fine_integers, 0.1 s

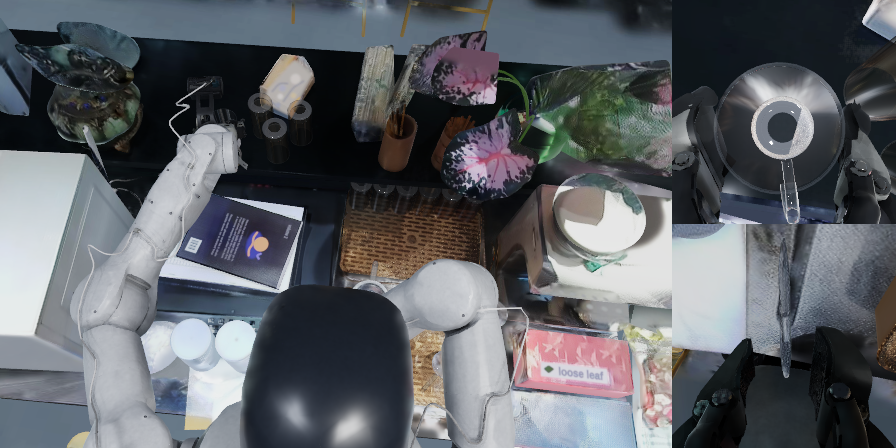R 186 53 72, 7 9 -99, 20 -98 -7, 37. L 712 278 266, 73 13 -67, 18 -98 0, 70. Camera 14 -16 1276, 43 2 -90, 8 -100 2
18630,5336,7234,-30430,-3067,-1201,3694,71178,27810,26576,-27938,-2490,-12505,6992

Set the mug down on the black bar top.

17272,5281,5160,-30442,-3106,-1116,3652,71119,27758,26597,-27940,-2454,-12459,8656
